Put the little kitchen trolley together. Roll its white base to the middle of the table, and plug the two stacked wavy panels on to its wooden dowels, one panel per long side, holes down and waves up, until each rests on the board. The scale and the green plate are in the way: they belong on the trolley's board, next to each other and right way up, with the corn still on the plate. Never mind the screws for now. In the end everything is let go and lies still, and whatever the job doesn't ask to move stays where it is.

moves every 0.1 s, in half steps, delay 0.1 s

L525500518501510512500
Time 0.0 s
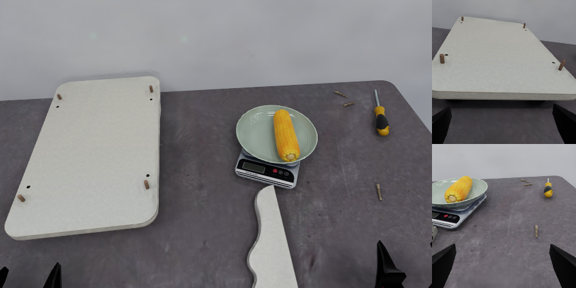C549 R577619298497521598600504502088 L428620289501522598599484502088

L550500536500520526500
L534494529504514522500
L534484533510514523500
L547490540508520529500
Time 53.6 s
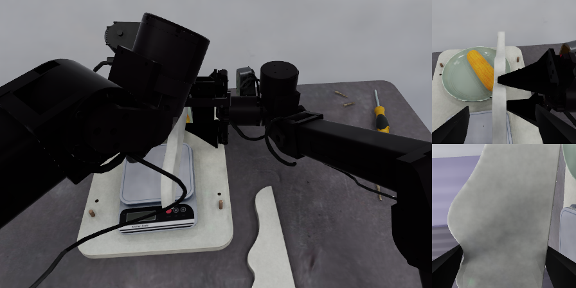C549 R482597354400503506503600493075 L483574339499554584600500501057

R496476494510496505490
R496476494510496505490
R496478494508496503490
R496486494504496502490
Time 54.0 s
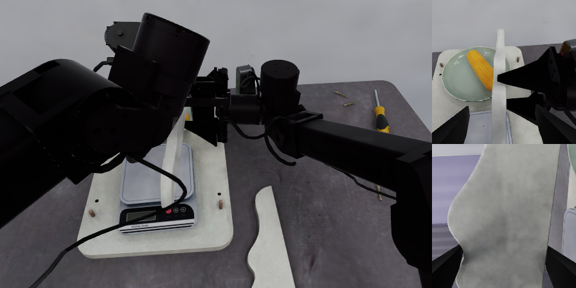C549 R482596354400502505502600495075 L483574339499554584600500501057

R498494496
R500496498
hold
hold
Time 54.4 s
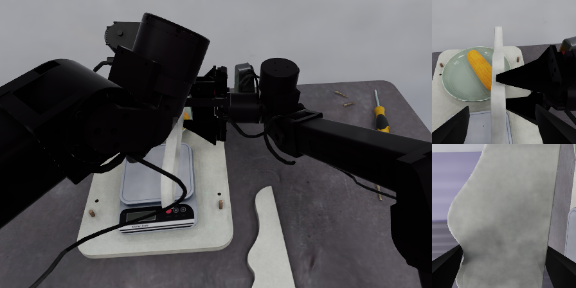C549 R481595353400501504501600497075 L483574339499554584600500501057

L497526514498502500500
L494548528
L496554532496502500500
L500542530498504500494
L502530526500504500494
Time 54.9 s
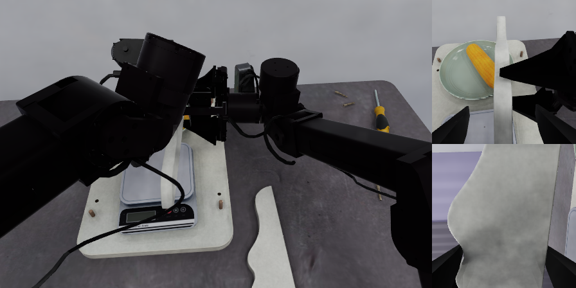C549 R481595353400501504501600496075 L482582343498556583600501501056

L500524524
L503514516
L503512514500502498494
L501512512500502498494
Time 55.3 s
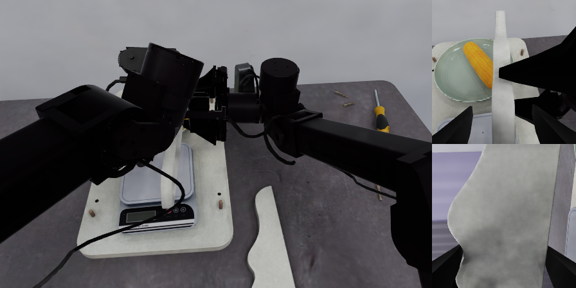C549 R481595353400501504501600496075 L482587346499556583600501501050

L501516514
L501514514
L501514514
L501514512
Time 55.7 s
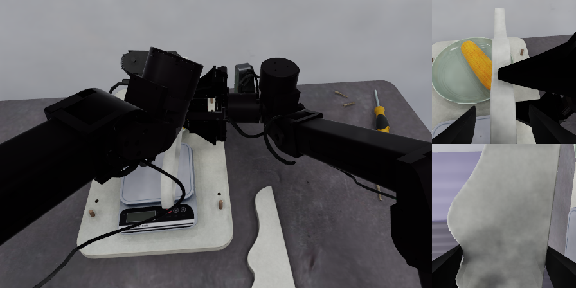C549 R481595353400501504501600496075 L482589348499556583600500501046

L501508508
L502504506
L502500504500500500460
L502500504500500500460
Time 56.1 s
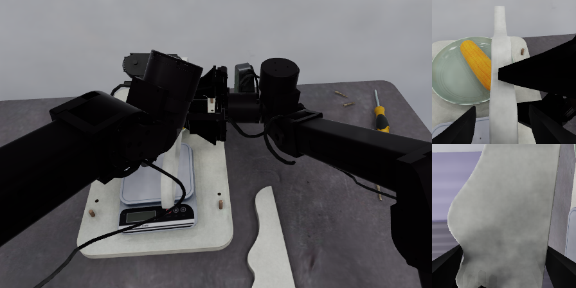C549 R481595353400501504501600496075 L482590349499556583600500501039

L500500502500500500469
L500500502500502500483
L500500502500502500483
L500500502500502500483
R500500500502500500514
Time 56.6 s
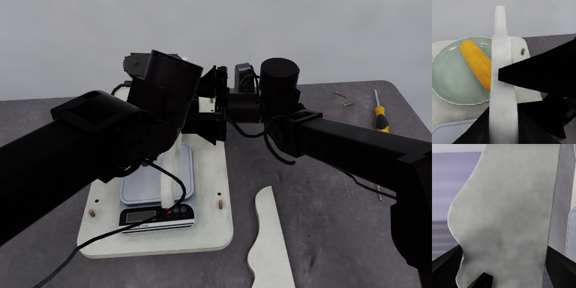C549 R481595353400501504501600496075 L482591349499556583600500500019

R500504500502500500513
R500504500500500500512
R500508500
R500510500 L502496500
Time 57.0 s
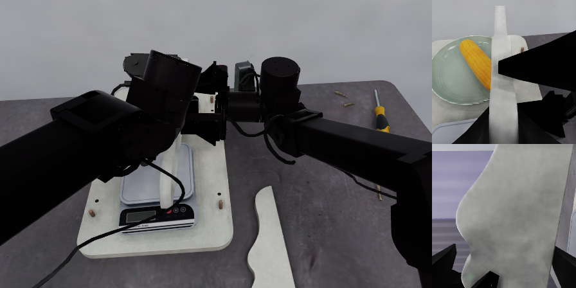C549 R481594353400500504500600498087 L482591349500557582600501500019

R500510502 L502496500
R500510502
R500508502
R500508500
R500508500
R500508502
R500506502 L498496502
R500506502 L498496502
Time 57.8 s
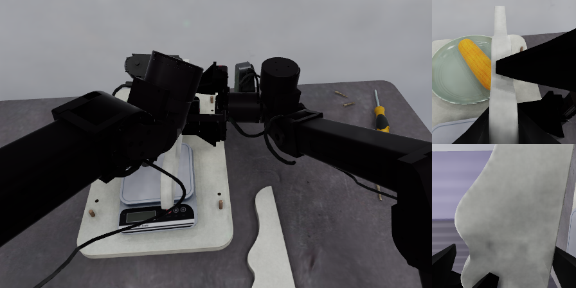C549 R481594353400500504500600497088 L482591349500557582600501499019

R500504502 L498496502
L498496502
L498496502
R530508500 L498496502
R558512498
R580508498
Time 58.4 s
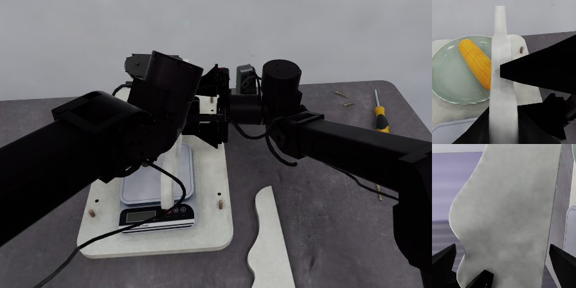C549 R484596353400501504501600495088 L482591349500557582600501499019

R556496498
R543496487506496496500 L470506504503498492490
R544504477505496492500 L443512506503496484490
R552508476503496490500 L429516509501496482490
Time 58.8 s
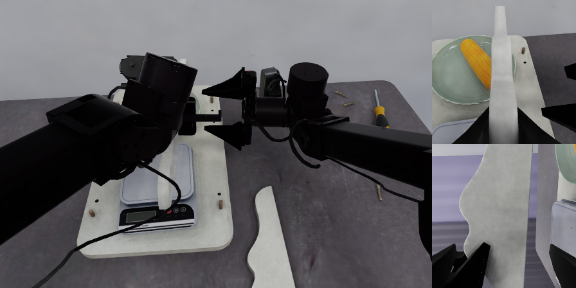C549 R495597353400503505502600496088 L479592349500557582600498501019

R546510475503498484500 L433516509501498480490
R529512464504498476500 L439518506502502478490
R517512455504496474500 L441518506504502478490
R517516455504496472500 L441516506504502478490
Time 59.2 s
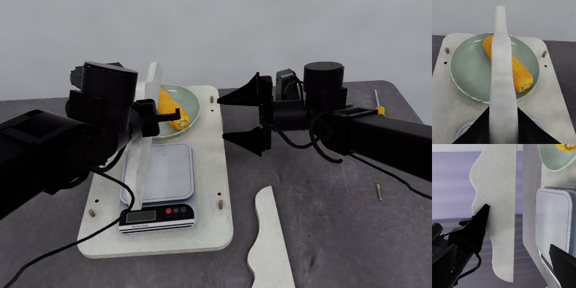C549 R502598348401514504513599497088 L463596351503556583599487505019

R517520459502498470500 L441516508504504476490
R517516459502498470500 L443516506504504476490
R517512457504496470500 L441516508504502476490
R519514457504496470500 L443514506504504476490
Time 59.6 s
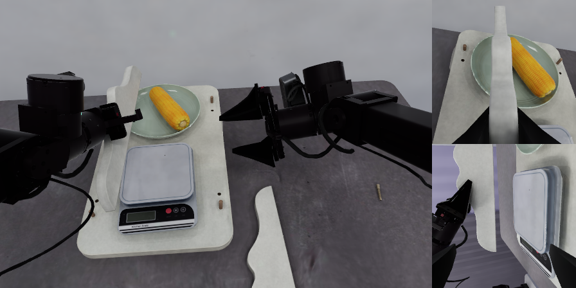C549 R505601340405531503531595497088 L449599352508554584596474507019

R519512459504498470500 L443514506504504478490
R521514453504498466500 L447520506504504478490
R524516446503498462500 L451524506504504478490
R526520440503498458500 L472528504503506484490
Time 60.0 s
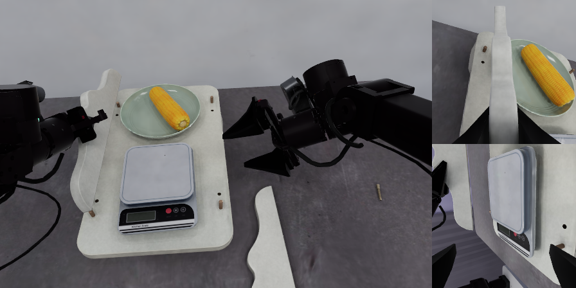C549 R509604332413550503550587500088 L436603354512552585592463510019

R529522438501498456500 L492526501503506490490
R530522440501498456500 L510526501502508494490
R530522440501498456500 L512526501502508494490
R530530440501498456500 L510530499502506496490
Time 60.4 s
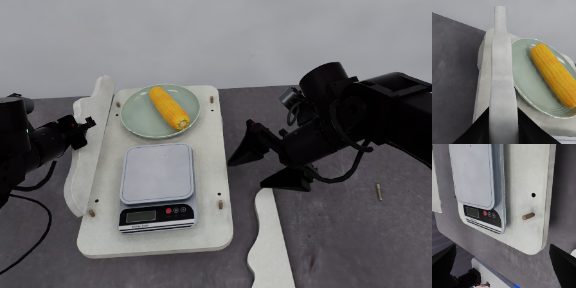C549 R513607321430571502571570502088 L432609354514551585590459510019

R530536442501498456500 L510530499502506496490
R530548446501498456500 L512518501502506498490
R530556448501498456500 L512504501502506498490
R520538467500500472500 L510496501502506498490
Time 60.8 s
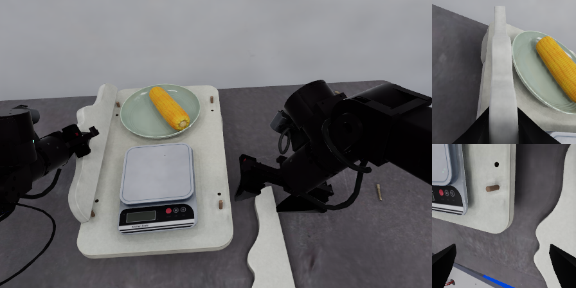C549 R518614311452588502588548505088 L432614354514551585590458510019

R520540473500502474500 L510498499502506498490
R520550471502502472500 L510498499502506498490
R518548471502502472500 L510498499502506498490
R518548473504502474500 L510500499500506498490
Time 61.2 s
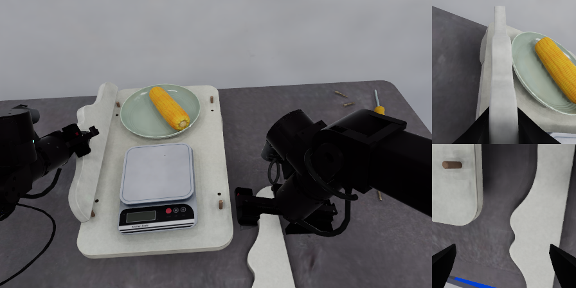C549 R521624304469595501595531507088 L432613354515550585590458509019

R518548475504502474500 L506500498
R518548473502502474500 L504500498
R511528487501502482500
R511524489501502484500
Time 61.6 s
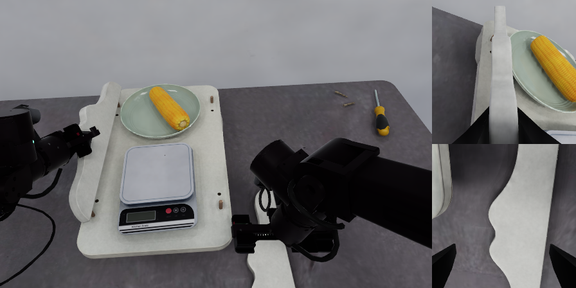C549 R524632300484599503598516508088 L433613354517550585590457507019

R511524487501502486500
R511526485501502486500
R511524489501502488500
R509518491501502488500
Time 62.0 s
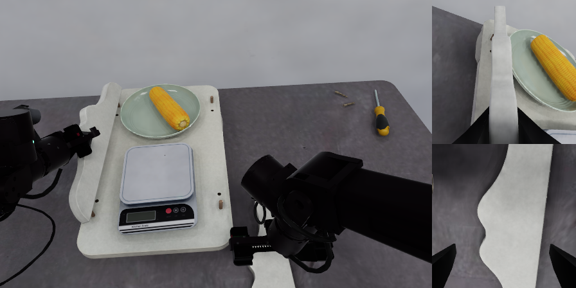C549 R525636297491600503599508508088 L433614354517550585590457507019

R509516493501502490500
R509516491499502490500
R511516491499504490500
R511516491499502490500
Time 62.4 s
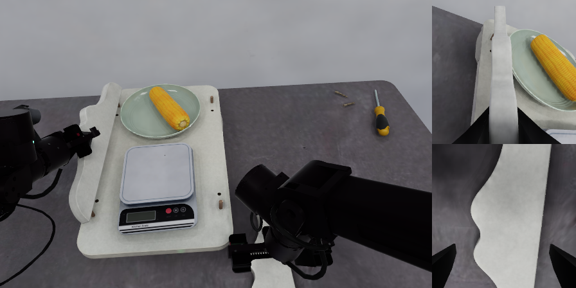C549 R525639296497600504600503509088 L433614354517550585590457507019

R509510493501502492500
R506506496
R506502498
R506502498
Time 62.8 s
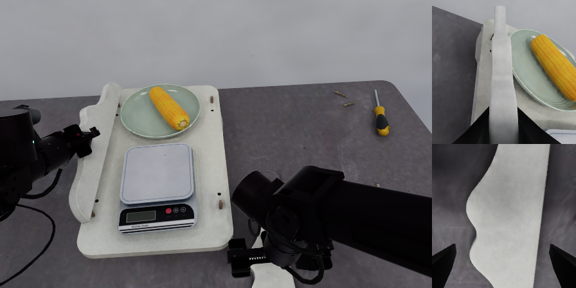C549 R526640295499600504600500509088 L433614354517550585590457507019

R506502498
R506502498
R506502498
R504500498
R504500498
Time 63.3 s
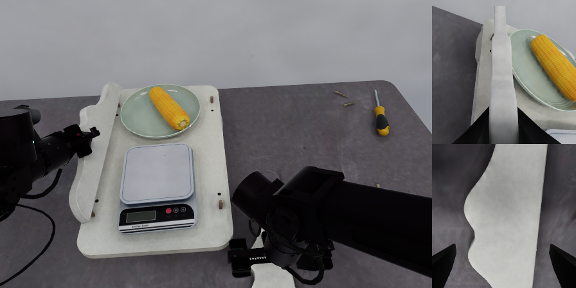C549 R526640295500600504600499508088 L433614354517550585590457507019

hold
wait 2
L488510497
L478522494502498500490
L480524497
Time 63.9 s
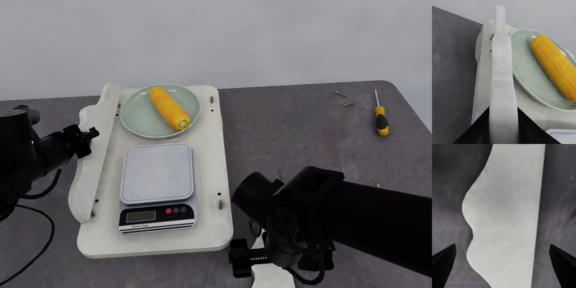C549 R527640295501600504600499508088 L432614354517550585590457507019

L488522499
L498516502
L498516502
L502514500
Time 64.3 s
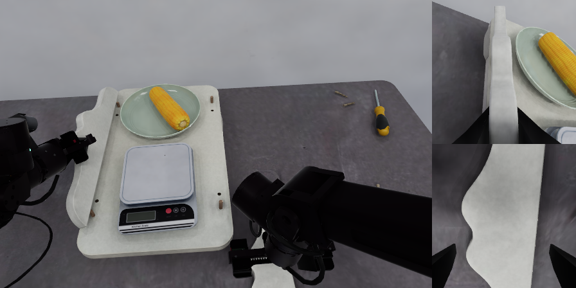C549 R527640295501600504600499508088 L430617353517549585590457507019

L504508500
L508506501
L510506501
L510508501
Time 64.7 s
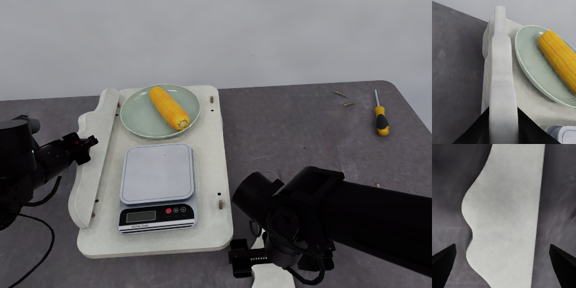C549 R527640295501600504600499508088 L431618353517549586590457507019

L508510501
L506510500498498504490
L508508499500500506490
L508508499499500512490
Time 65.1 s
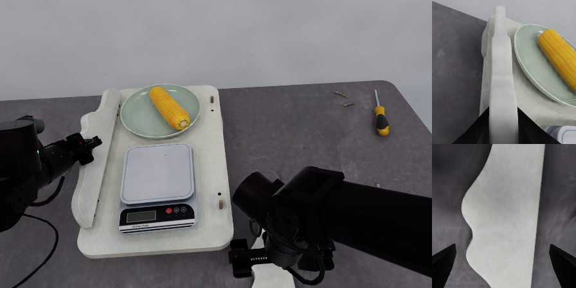C549 R527640295501600504600499508088 L432619354516549586591459507019

L508508499499500518490
L510508499496500526490
L512508499496500532490
L514506497496500534490
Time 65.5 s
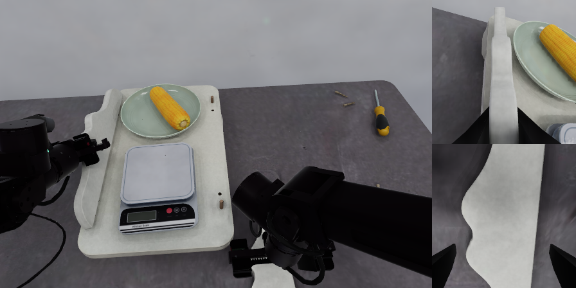C549 R527640295501600504600499508088 L434619354510551585595470507019

L514504499496500532490
L510504499496500526490
L510504499496500524490
L512504499498500526490
